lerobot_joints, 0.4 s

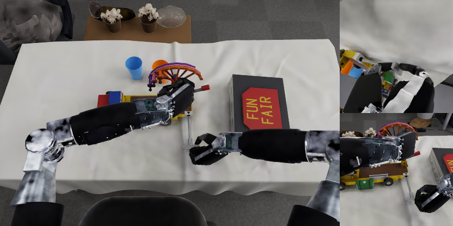R joints -87 -51 108 -100 117 -9 -29, 329 -113 22, 43 54 -72, -90 24 -35, 11, tips 28 25 141, 16 58 139, 2 26 75, -14 30 76, -32 34 79. L joints -87 26 -75 -77 -79 -6 -32, 477 -45 172, 87 2 -50, 2 -100 0, 19, tips -16 27 139, -5 70 136, 6 33 70, 22 35 69, 39 39 69. Camera 112 -23 772, 42 0 -91, -1 -100 0
{"right_j1.pos": -87.3, "right_j2.pos": -51.0, "right_j3.pos": 107.5, "right_j4.pos": -100.0, "right_j5.pos": 116.9, "right_j6.pos": -8.8, "right_j7.pos": -28.7, "right_grip.pos": 11, "right_thumb_x.pos": 27.5, "right_thumb_y.pos": 25.0, "right_thumb_z.pos": 141.3, "right_index_x.pos": 16.0, "right_index_y.pos": 58.4, "right_index_z.pos": 138.9, "right_middle_x.pos": 1.8, "right_middle_y.pos": 26.4, "right_middle_z.pos": 74.8, "right_ring_x.pos": -14.4, "right_ring_y.pos": 29.6, "right_ring_z.pos": 76.1, "right_little_x.pos": -31.7, "right_little_y.pos": 33.7, "right_little_z.pos": 78.9, "left_j1.pos": -87.1, "left_j2.pos": 25.7, "left_j3.pos": -74.6, "left_j4.pos": -76.6, "left_j5.pos": -79.2, "left_j6.pos": -5.9, "left_j7.pos": -32.0, "left_grip.pos": 18, "left_thumb_x.pos": -15.6, "left_thumb_y.pos": 27.5, "left_thumb_z.pos": 139.3, "left_index_x.pos": -5.0, "left_index_y.pos": 70.2, "left_index_z.pos": 135.6, "left_middle_x.pos": 5.7, "left_middle_y.pos": 33.1, "left_middle_z.pos": 69.6, "left_ring_x.pos": 22.1, "left_ring_y.pos": 34.6, "left_ring_z.pos": 68.6, "left_little_x.pos": 38.7, "left_little_y.pos": 38.7, "left_little_z.pos": 69.5}

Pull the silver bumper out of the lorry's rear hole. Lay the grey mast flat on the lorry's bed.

{"right_j1.pos": -87.3, "right_j2.pos": -51.0, "right_j3.pos": 107.5, "right_j4.pos": -100.0, "right_j5.pos": 116.9, "right_j6.pos": -8.8, "right_j7.pos": -28.7, "right_grip.pos": 0, "right_thumb_x.pos": 27.5, "right_thumb_y.pos": 24.9, "right_thumb_z.pos": 141.3, "right_index_x.pos": 16.0, "right_index_y.pos": 58.4, "right_index_z.pos": 138.9, "right_middle_x.pos": 1.8, "right_middle_y.pos": 26.4, "right_middle_z.pos": 74.7, "right_ring_x.pos": -14.4, "right_ring_y.pos": 29.6, "right_ring_z.pos": 76.1, "right_little_x.pos": -31.7, "right_little_y.pos": 33.7, "right_little_z.pos": 78.9, "left_j1.pos": -84.6, "left_j2.pos": 29.5, "left_j3.pos": -75.5, "left_j4.pos": -79.9, "left_j5.pos": -80.2, "left_j6.pos": -4.8, "left_j7.pos": -30.5, "left_grip.pos": 0, "left_thumb_x.pos": -15.7, "left_thumb_y.pos": 27.7, "left_thumb_z.pos": 139.3, "left_index_x.pos": -5.0, "left_index_y.pos": 69.7, "left_index_z.pos": 135.4, "left_middle_x.pos": 5.7, "left_middle_y.pos": 33.1, "left_middle_z.pos": 69.6, "left_ring_x.pos": 22.1, "left_ring_y.pos": 34.6, "left_ring_z.pos": 68.6, "left_little_x.pos": 38.7, "left_little_y.pos": 38.7, "left_little_z.pos": 69.4}
